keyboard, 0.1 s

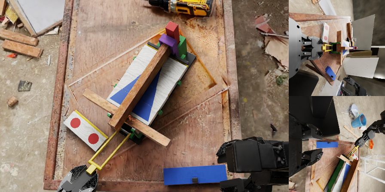R 49 742 76, -57 82 -2, -4 0 100, 39. L -269 783 81, 50 45 74, 83 0 -55, 0. Camera 849, -16 93 33, 99 17 0

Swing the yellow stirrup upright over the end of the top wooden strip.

R> d1 r1 w1 L> d4 r9 w4 k1 j1
